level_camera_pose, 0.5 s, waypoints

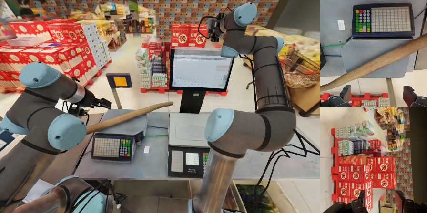R 329 156 864, -1 35 94, 6 -93 35, 56. L -306 413 440, 8 86 50, -99 2 12, 87. Camera 847, 0 68 73, 100 1 0
R582539466499535594506407535056 L423603360508586550401502512087

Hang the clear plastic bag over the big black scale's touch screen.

R594529415499535594506407535055 L423603360508586550401502512088
